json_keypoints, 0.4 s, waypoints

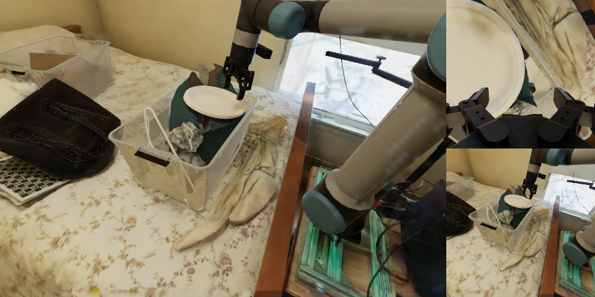R 468 -89 380, 10 10 -99, -81 58 -2, 85. Camera 217 562 715, 29 -70 -65, -90 -44 8
{"arm": {"points": [456.1, -100.6, 499.0, 510.3, -119.6, 381.3, 425.0, -58.6, 378.9]}}

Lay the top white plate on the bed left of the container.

{"arm": {"points": [472.4, -118.4, 491.5, 521.4, -143.8, 372.7, 450.7, -66.3, 373.4]}}
